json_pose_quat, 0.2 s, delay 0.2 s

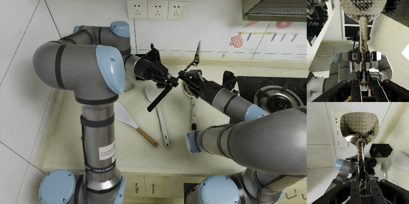R 409 -145 281, 69 69 -20, -11 -17 -98, 17. L 377 -114 279, -56 -80 20, 12 17 98, 18. Camera -157 -55 994, 53 2 -85, 4 -100 0
{"right": {"position": [0.409, -0.145, 0.281], "rotation": [0.579, -0.722, 0.282, -0.253], "gripper": 0.017}, "left": {"position": [0.377, -0.114, 0.279], "rotation": [0.740, 0.601, -0.190, -0.232], "gripper": 0.018}}

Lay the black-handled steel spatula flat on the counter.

{"right": {"gripper": 0.045}, "left": {"position": [0.377, -0.114, 0.280], "gripper": 0.000}}
